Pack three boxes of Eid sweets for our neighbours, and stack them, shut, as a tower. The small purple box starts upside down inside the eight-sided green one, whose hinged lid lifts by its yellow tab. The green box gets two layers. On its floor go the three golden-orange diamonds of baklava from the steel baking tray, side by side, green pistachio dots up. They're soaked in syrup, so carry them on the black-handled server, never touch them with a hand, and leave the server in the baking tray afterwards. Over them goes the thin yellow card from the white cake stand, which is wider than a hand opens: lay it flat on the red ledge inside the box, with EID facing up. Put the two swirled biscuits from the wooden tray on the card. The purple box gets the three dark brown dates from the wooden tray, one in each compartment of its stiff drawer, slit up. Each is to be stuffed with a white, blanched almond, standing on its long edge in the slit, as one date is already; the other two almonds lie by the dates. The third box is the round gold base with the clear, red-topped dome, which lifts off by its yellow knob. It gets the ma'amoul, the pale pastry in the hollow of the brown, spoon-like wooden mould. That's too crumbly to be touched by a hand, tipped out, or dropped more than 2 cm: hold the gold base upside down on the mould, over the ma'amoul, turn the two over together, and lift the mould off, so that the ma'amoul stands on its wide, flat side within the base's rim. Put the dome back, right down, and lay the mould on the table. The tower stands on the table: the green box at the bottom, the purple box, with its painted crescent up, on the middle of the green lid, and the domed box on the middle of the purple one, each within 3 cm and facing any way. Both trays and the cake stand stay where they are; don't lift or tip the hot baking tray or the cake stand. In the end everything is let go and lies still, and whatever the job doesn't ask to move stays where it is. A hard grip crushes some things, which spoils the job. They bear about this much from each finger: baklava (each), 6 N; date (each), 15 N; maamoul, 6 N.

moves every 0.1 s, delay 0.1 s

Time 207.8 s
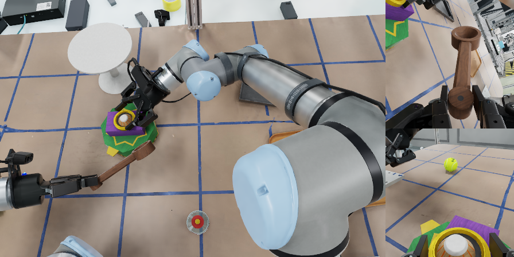C566 R434671332422540452448500585084 L431660284590537522543423453031

L494540497552532521490
L494540497551532521490
L494540497551532521490
L494538498548530520490
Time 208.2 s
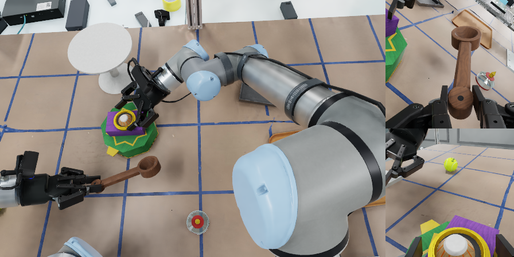C566 R434671332422540452448500585083 L429668283589543517538454420031

L494535498545528519490
L496526499533521514490
L497517499522514509490
L499510500513508505490
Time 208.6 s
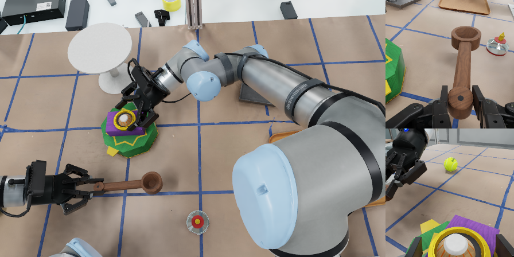C566 R434672332422540452448500585083 L428676283585551514521491403031

L500505500507504502490
L500502500503502501490
hold
hold
